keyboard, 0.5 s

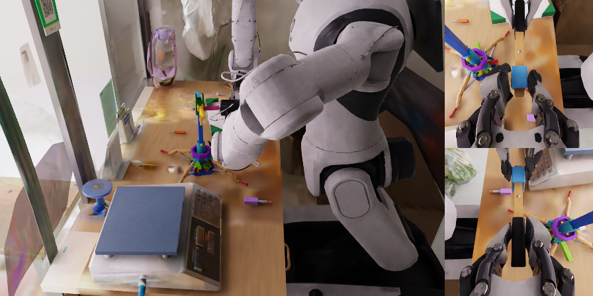R 55 652 1053, -9 52 -85, -100 -2 9, 20. L 47 652 954, 7 51 86, 100 -3 -7, 24. Camera 825, 0 58 82, 100 0 0

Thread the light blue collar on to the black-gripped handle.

R> x17 L> d1 w22 x17
